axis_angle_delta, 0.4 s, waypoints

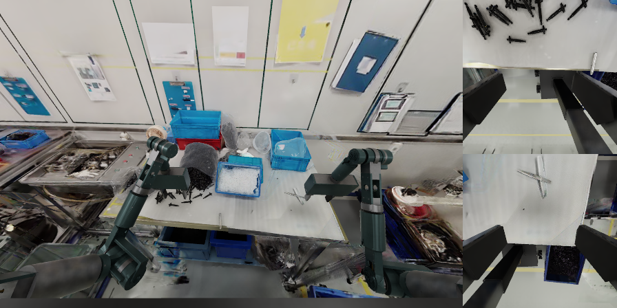R 510 -365 177, 19 0 -98, -5 -100 -1, 80. L 526 250 178, 1 0 -100, -5 -100 0, 80. Base. Camera 105 -2 755, 77 1 -63, 0 -100 -1

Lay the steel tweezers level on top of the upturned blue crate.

left position: 0.0 0.0 0.0
base: 1.9 -0.3 0.4
